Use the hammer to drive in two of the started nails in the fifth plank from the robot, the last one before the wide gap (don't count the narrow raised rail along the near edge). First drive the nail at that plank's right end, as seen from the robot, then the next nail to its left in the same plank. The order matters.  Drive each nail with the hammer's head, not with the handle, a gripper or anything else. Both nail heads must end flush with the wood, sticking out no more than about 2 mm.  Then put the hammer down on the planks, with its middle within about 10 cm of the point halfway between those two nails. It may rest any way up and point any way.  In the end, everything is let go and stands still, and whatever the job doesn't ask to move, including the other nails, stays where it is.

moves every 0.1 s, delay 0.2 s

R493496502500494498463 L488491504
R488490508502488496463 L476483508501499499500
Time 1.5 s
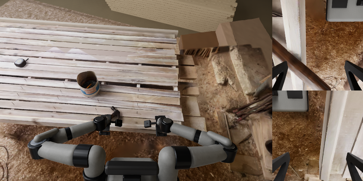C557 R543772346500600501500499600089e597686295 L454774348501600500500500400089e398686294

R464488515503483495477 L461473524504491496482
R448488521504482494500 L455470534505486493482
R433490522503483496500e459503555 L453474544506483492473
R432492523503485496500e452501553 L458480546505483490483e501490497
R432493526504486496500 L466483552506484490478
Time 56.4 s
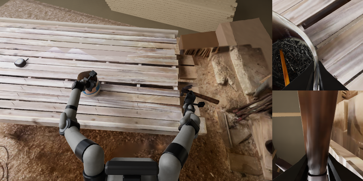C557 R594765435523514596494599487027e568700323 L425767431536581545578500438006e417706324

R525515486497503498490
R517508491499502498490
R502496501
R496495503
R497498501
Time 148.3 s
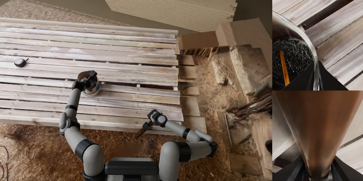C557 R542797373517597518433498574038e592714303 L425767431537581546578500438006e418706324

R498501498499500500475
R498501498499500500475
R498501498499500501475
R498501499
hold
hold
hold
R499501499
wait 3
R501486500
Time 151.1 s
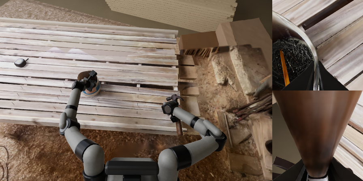C557 R580762394563552558435576503026e592689306 L425767431537581546578500438006e418706324

R532485536506480475490
R529495535504480476490
R528502534504480476490
R522506534504485483490e469492526
R515500539505489488490
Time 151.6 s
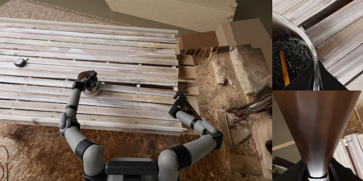C557 R596768407554527580473595486026e588691309 L425767431537581546578500438006e418706324

R503485543509493494490
R496487534507495497490
R498492517504497499490
R501491508503498499490
R504486506503499499490
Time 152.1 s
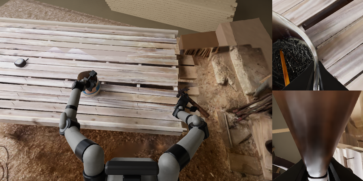C557 R600775418548521585484598485026e578694318 L425767431537581546578500438006e418706324

R506482507504500499490
R506481508504500499490
R506481508504500499490
R505483507503500499490
R503488505
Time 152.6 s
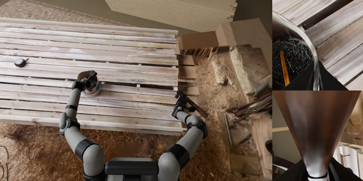C557 R600774418547521586484598485026e577695319 L425767431537581546578500438006e418706324

R501494503
hold
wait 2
R517439538510500493490
R535379576520501487490
R526390563519501489490
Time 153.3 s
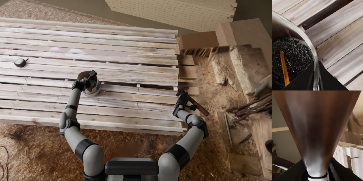C557 R603769422548518586487598487026e575692320 L425767431537581546578500438006e418706324

R501442528510499495490e479490509
R489505503
R485529498495498501490
R481586479487498505490
R477640461479499507490
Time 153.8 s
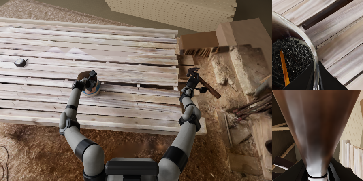C557 R611741438549498587496600505026e567691325 L425767431537581546578500438006e418706324

R469682433472499509490
R458697413469499511490
R483551476491499504474e489514501
R500500500500500500474
R500500500500500500475
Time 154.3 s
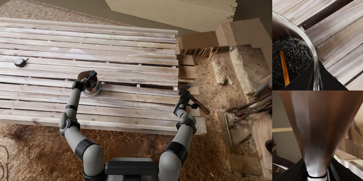C557 R608775426550514585490599489026e566704325 L425766431537581546578500438006e418706324

R497488507
R498490506
R498498502
R497501501
R498500501
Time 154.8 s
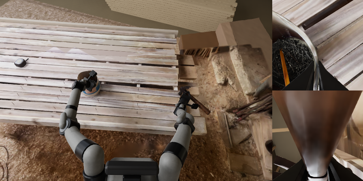C557 R607778425550517585490599487026e564701325 L425766431537581546578500438006e418706324

R519433521509501499490
R540366541518502499490
R536374538518502497490
R529423515511504495490
R509496496
R496531493494500501490
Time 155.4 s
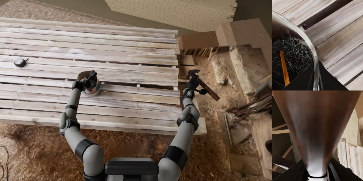C557 R620732438553495585493599510026e565692325 L425766431537581546578500438006e418706324

R470590483486497505490
R451641471480495509490
R436673447475494511490
R424688428472494513490
R479548479492498503490
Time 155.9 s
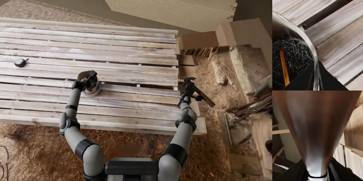C557 R606779427548521585482597486027e564698326 L425767431537581546578500438006e418706324

R509468516500499500472
R518440521503500498472
R528419523510502494474
R513455497503501497475
R494502469494500501475
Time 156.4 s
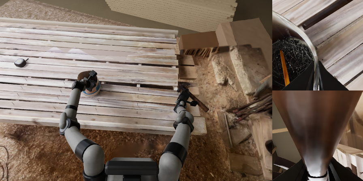C557 R607767433548515587484598492026e564700326 L425766431537581546578500438006e418706324

R483533461491499503475
R482535468495499501490
R494513484
R506495496502502498490
R512492499501502497490
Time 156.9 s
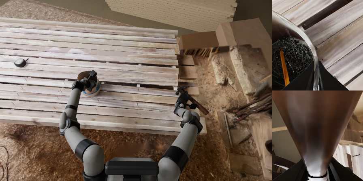C557 R599773421544523587480597485026e569691323 L425766431537581546578500438006e418706324

R509496498500502498490
R506499497
R505500497
R503500498
R502500499
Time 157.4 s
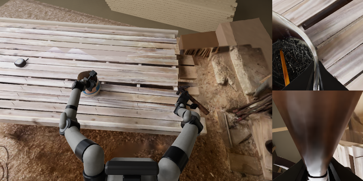C557 R602770421546521586482597486026e569690322 L425766431537581546578500438006e418706324

hold
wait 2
R537441526510503495490
R573383553520506490490
R566381544520506491490
R531420518513503494490
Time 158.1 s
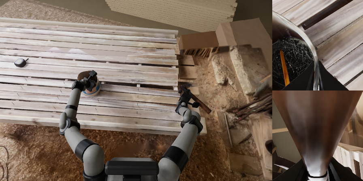C557 R615753430551510585488599496026e569689323 L425766431537581546578500438006e418706324

R498487504
R485520503497497503490
R465587493488495507490
R447643483480494511490
R429681462474493514490
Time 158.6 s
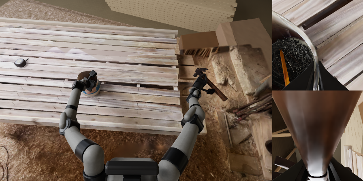C557 R623736434554499584493600506026e568690323 L425766431537581546578500438006e418706324

R414693446472491516490
R473549486493497505490
R521425530508500499473
R545361537517503493473
R564313539527506487475
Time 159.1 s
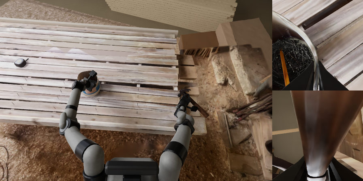C557 R607781425548524584481597483026e565702324 L425766431537581546578500438006e418706324

R546361526521505490475
R517450507508502497475
R469592489487496507490
R434679481474491514490
R415702463471490515490
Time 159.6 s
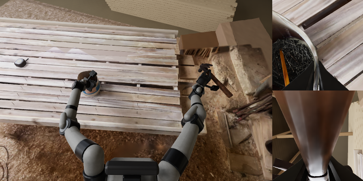C557 R627731434556494583495599510026e567688323 L425767431537581546578500438006e418706324

R414688448472491515490
R480534490495498503490
R524435522505501498473
R544374530515503494473
R564325533525506488475
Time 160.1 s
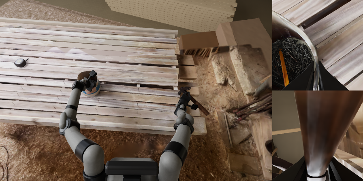C557 R607778426548522585482597485026e565701325 L425767431537581545578500438006e418706324

R552371519519506490475
R522450504507503496475
R470586489487496507490
R432676482475491514490
R415702463471490516490
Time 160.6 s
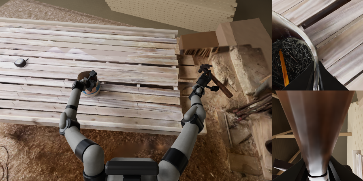C557 R627731434556495583495599510026e567689323 L425767431537581545578500438006e418706324

R414690447472491515490
R480536489495498504490
R528435524506502497472
R548374529514504493473
R564324533524506487475
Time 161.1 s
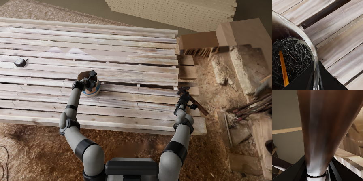C557 R606779427548521585482597486026e565702325 L425767431537581545578499438006e418706324

R552370519519506490475
R523450504508503496475
R472588488487497507490
R433676481475491514490
R413702463471490516490
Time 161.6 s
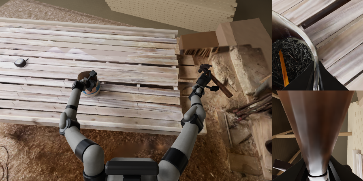C557 R627732434556494583495599510026e567689323 L425767431537581545578499438006e418706324

R414689447472491515490e476572503
R479536489494498504490
R500500500500500500473
R500500500500500500475
R500500501499500500475
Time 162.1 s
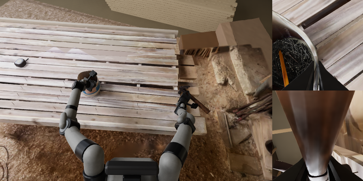C557 R607779425549519585483598488026e565703325 L425767431537581545578499438006e418706324

R497499503499499501475
R497500502
R496501501
R497502501
R497501501
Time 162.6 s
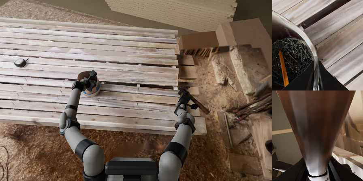C557 R607779425549520585483598487026e565703325 L425767431537581545578499438006e418706324

R498501501
hold
hold
R524435523504502502490
R549371546508503503490
R554355543515505498490
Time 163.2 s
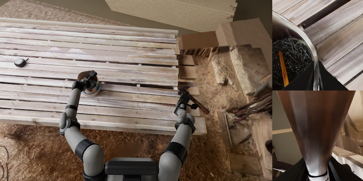C557 R606779426547526585479596482026e565700325 L425767431537581545578499438006e418706324

R544381521516506493490
R514464501505502498490
R495517498497499502490
R468592488487497507490e494526504
R449650478480495510490
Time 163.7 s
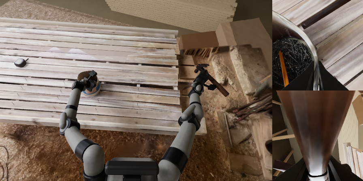C557 R624732438552508585483599501026e565691325 L425767431537581545578499438006e418706324

R431679460476493513490
R420689443473492515490
R480543485493498504490
R500500500500500500474
R500500500500500500475
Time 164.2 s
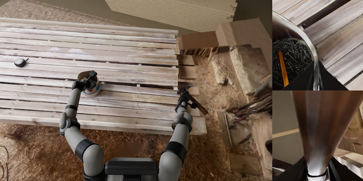C557 R607781428546533583472593478027e561706326 L425767431537581545578499438006e418706324

R499501500499500500475
R497502500499500501475
hold
hold
R526434515508503496490
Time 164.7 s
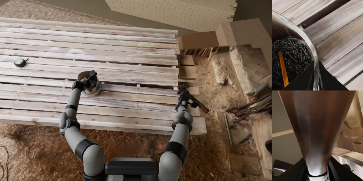C557 R607781428545533583472593478026e562701326 L425767431537581545578499438006e418706324

R552367530517505492490
R556355530519506490490
R550382515517507491490
R519459501506503497490
R499508498
R469590488488496507490
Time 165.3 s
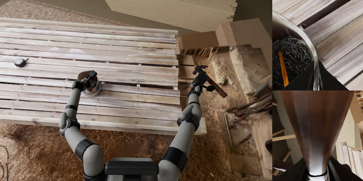C557 R627728437554507584483599502026e564691325 L425767431537581545578499438006e418706324

R449650477480495511490
R434679458475494512490
R421690441472493514490
R481543484494498504490
R500500500500500500473
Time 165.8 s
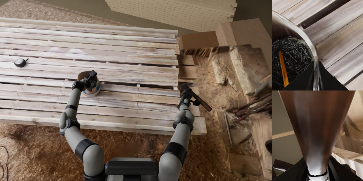C557 R608783426548533581471593479028e562703326 L425767431537581545578499438006e418706324

R500500500500500500475
R500500500499500500475
R499501500499500500475
hold
hold
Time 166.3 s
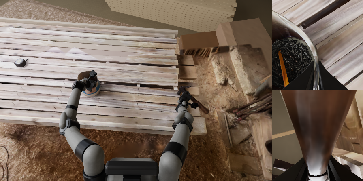C557 R607782427546535582471593477027e562702326 L425767431537581545578499438006e418706324

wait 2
R525434517510502495490
R550366535519504489490
R553355534521505488490
R545382518518505491490
R516457503507502498490
R499505499
